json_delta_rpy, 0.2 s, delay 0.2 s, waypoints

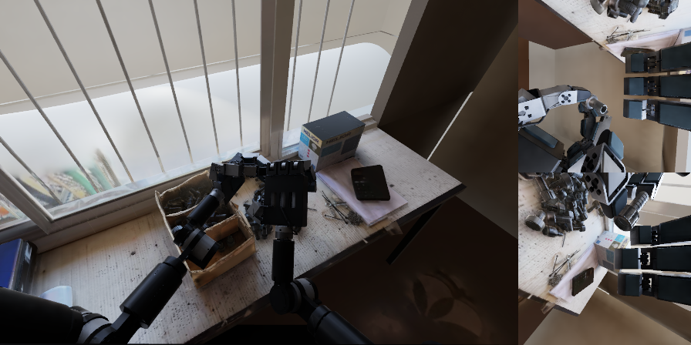R 525 -83 238, 54 -40 -74, -46 59 -66, 12, tips -111 -70 127, -103 -103 121, -64 -102 118, -43 -121 112. L 571 -27 254, -44 -88 17, 65 -44 -62, 32, tips -113 68 129, -101 104 130, -79 124 128, -55 142 121. Base. Camera 40 1 779, 71 0 -70, 0 -100 0

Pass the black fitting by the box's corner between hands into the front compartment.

{"right": {"position": {"x": 0.0, "y": 0.0, "z": 2.0}, "grip": 0.09, "thumb": {"thumb_x": -0.3, "thumb_y": 0.1, "thumb_z": 0.0}, "index": {"index_x": -0.3, "index_y": -0.4, "index_z": 0.3}, "middle": {"middle_x": -0.5, "middle_y": -0.7, "middle_z": 0.4}, "ring": {"ring_x": -0.5, "ring_y": -0.8, "ring_z": 0.4}}, "left": {"position": {"x": 0.1, "y": 0.4, "z": 0.7}, "thumb": {"thumb_x": 0.3, "thumb_y": 0.6, "thumb_z": -0.4}, "index": {"index_x": -0.3, "index_y": 0.4, "index_z": 0.1}, "middle": {"middle_x": -0.3, "middle_y": 0.4, "middle_z": 0.1}, "ring": {"ring_x": -0.3, "ring_y": 0.4, "ring_z": 0.1}}, "base": {"forward": 0.0, "left": -0.3, "turn_left": 0.0}}
